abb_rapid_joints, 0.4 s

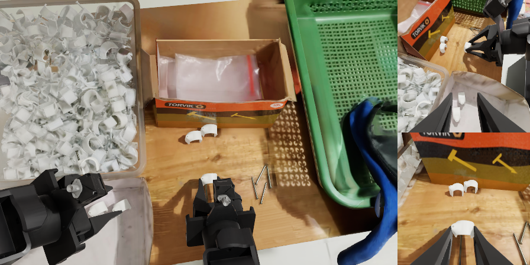R joints -14 2 41 -85 -8 -39 36, 486 -38 35, 86 3 -52, 4 -100 0, 27. L joints 29 -26 -22 85 52 -52 -64, 456 116 136, 24 -71 -67, -95 -32 0, 32. Camera 373 56 709, 29 -12 -95, -10 -99 9
T_ROB_R: MoveAbsJ [-14.1,2.4,41.1,-85.0,-7.8,-38.7,36.2], vmax, fine, tool0;
T_ROB_R: g_MoveTo 26.8;
T_ROB_L: MoveAbsJ [29.1,-26.4,-21.6,84.7,52.1,-51.8,-64.4], vmax, fine, tool0;
T_ROB_L: g_MoveTo 31.9;

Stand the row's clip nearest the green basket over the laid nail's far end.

T_ROB_R: MoveAbsJ [-14.2,2.7,41.5,-86.1,-7.7,-38.4,36.2], vmax, fine, tool0;
T_ROB_R: g_MoveTo 17.0;
T_ROB_L: g_MoveTo 32.9;
